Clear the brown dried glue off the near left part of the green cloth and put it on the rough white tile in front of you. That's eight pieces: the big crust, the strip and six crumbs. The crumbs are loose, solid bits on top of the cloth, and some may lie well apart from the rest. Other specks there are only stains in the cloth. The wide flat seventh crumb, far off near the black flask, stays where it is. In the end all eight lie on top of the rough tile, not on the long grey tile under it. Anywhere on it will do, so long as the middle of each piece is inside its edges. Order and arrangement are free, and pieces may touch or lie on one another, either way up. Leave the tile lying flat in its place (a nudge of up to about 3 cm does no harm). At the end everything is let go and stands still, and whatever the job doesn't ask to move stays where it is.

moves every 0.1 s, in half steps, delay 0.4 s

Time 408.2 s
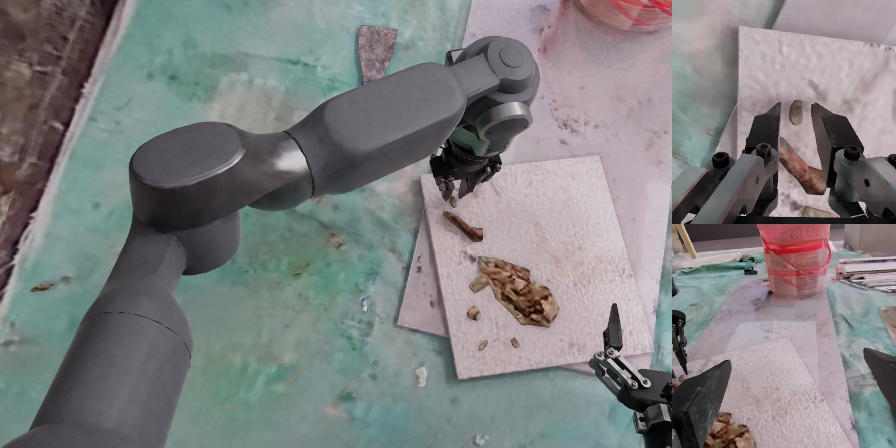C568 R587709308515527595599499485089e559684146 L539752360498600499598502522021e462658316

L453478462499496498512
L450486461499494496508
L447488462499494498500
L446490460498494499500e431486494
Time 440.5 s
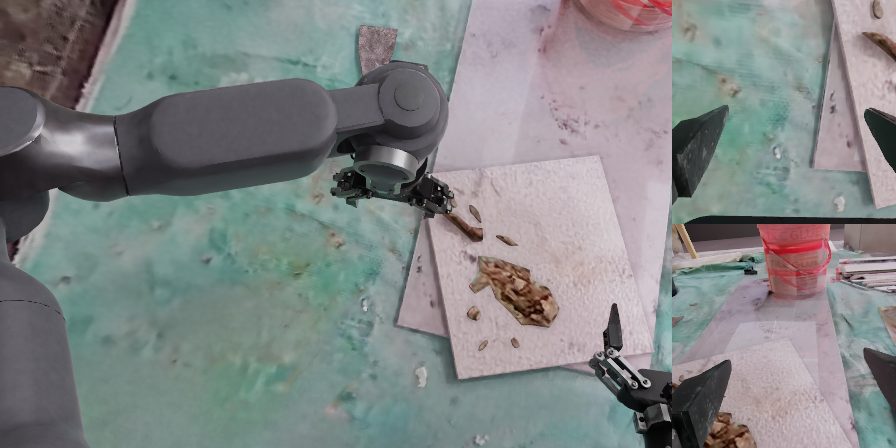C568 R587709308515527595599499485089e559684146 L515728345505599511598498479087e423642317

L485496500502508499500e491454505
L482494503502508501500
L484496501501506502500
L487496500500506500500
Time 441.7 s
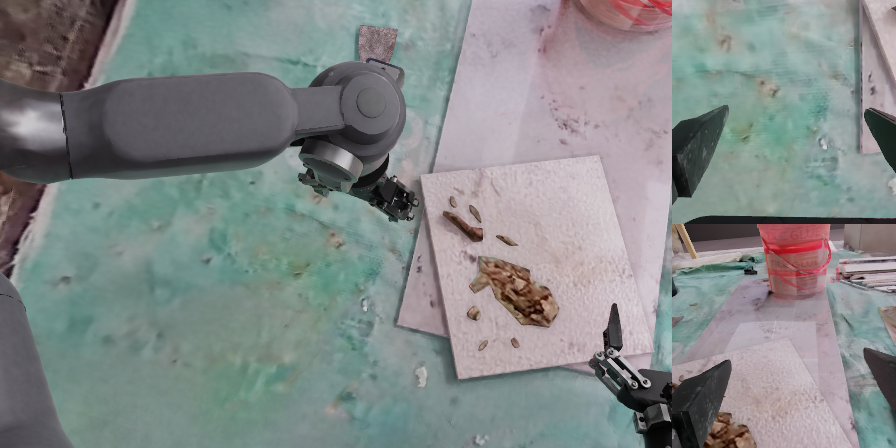C568 R587709308515527595599499485089e559684146 L505726346504599512593501462087e416628317

hold
hold
hold
hold
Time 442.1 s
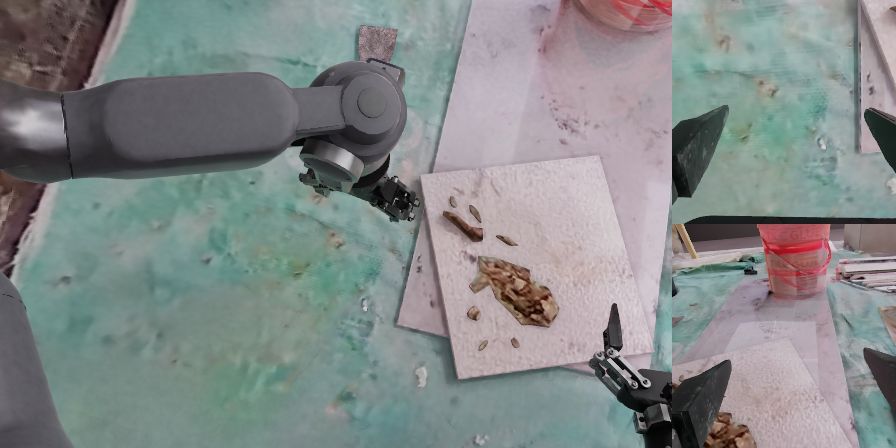C568 R587709308515527595599499485089e559684146 L505726346504599512593501462087e416628317

hold
hold
hold
hold
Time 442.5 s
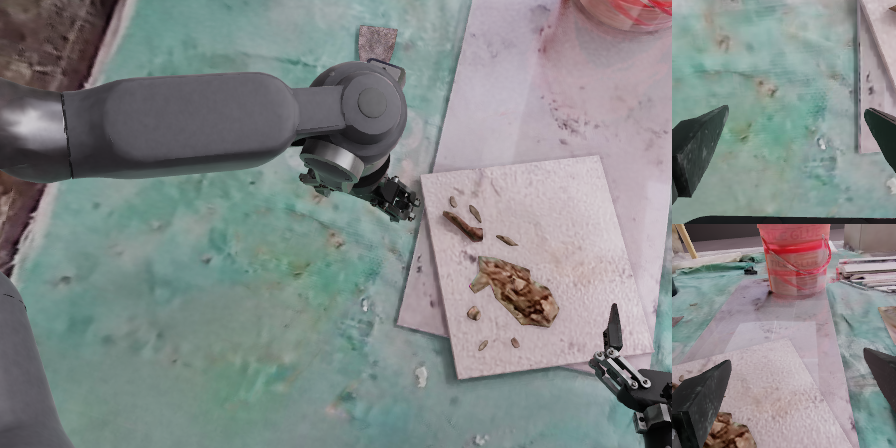C568 R587709308515527595599499485089e559684146 L505726346504599512593501462087e416628317

hold
hold
hold
hold
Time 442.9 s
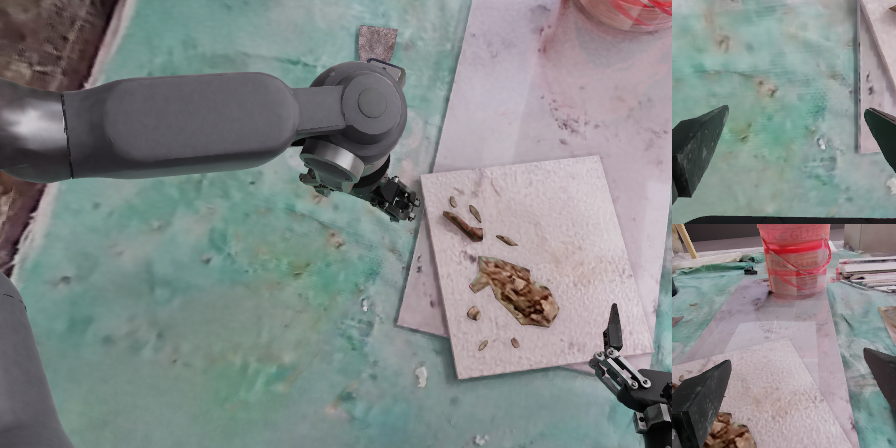C568 R587709308515527595599499485089e559684146 L505726346504599512593501462087e416628317

done
